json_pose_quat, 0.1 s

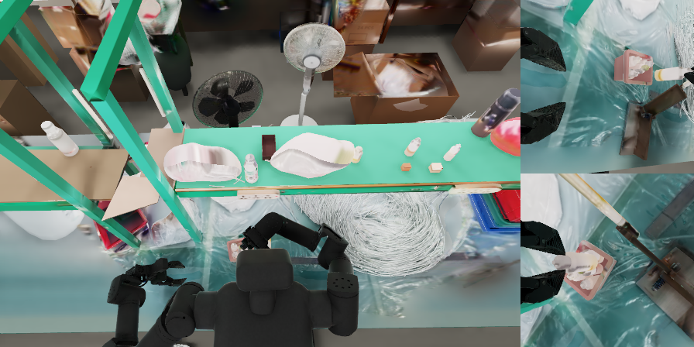R 348 80 222, 22 22 -95, -71 71 0, 23. L 221 380 169, 18 -62 -76, -96 -26 -1, 50. Camera -106 -13 1591, 53 2 -85, -1 -100 -2
{"right": {"position": [0.348, 0.080, 0.222], "rotation": [0.144, -0.378, 0.913, 0.058], "gripper": 0.023}, "left": {"position": [0.221, 0.380, 0.169], "rotation": [0.204, 0.745, -0.572, 0.276], "gripper": 0.050}}

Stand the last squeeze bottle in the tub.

{"right": {"position": [0.349, 0.083, 0.221], "rotation": [0.146, -0.379, 0.912, 0.059], "gripper": 0.000}}
